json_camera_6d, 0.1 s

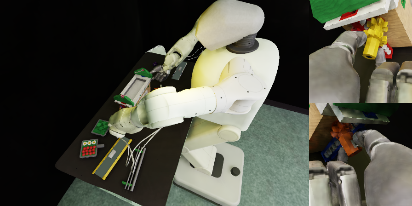R -43 -179 1160, -88 41 -22, -13 -67 -73, 18, tips -30 -84 196, -27 -108 197, -15 -76 100, 4 -80 92, 22 -87 79. L -172 54 960, 5 -68 73, 13 73 67, 26, tips -33 87 194, -32 119 193, -12 79 98, 5 80 91, 24 86 80. Camera 863, 0 -65 -76
{"right": {"position": [-0.043, -0.179, 1.160], "rotation": [0.446, 0.617, -0.649, -0.134, -0.671, -0.730], "gripper": 0.018, "thumb": [-0.030, -0.084, 0.196], "index": [-0.027, -0.108, 0.197], "middle": [-0.015, -0.076, 0.100], "ring": [0.004, -0.080, 0.092], "little": [0.022, -0.087, 0.079]}, "left": {"position": [-0.172, 0.054, 0.960], "rotation": [0.991, -0.059, -0.121, 0.126, 0.733, 0.668], "gripper": 0.026, "thumb": [-0.033, 0.087, 0.194], "index": [-0.032, 0.119, 0.193], "middle": [-0.012, 0.079, 0.098], "ring": [0.005, 0.080, 0.091], "little": [0.024, 0.086, 0.080]}}

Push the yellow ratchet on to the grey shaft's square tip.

{"right": {"position": [-0.043, -0.179, 1.160], "rotation": [0.448, 0.616, -0.648, -0.133, -0.671, -0.729], "gripper": 0.006, "thumb": [-0.030, -0.084, 0.196], "index": [-0.027, -0.107, 0.197], "middle": [-0.015, -0.076, 0.100], "ring": [0.004, -0.080, 0.092], "little": [0.022, -0.087, 0.079]}, "left": {"position": [-0.172, 0.053, 0.960], "rotation": [0.991, -0.060, -0.122, 0.127, 0.733, 0.669], "gripper": 0.028, "thumb": [-0.033, 0.087, 0.194], "index": [-0.032, 0.119, 0.193], "middle": [-0.012, 0.079, 0.098], "ring": [0.005, 0.080, 0.091], "little": [0.024, 0.086, 0.080]}}
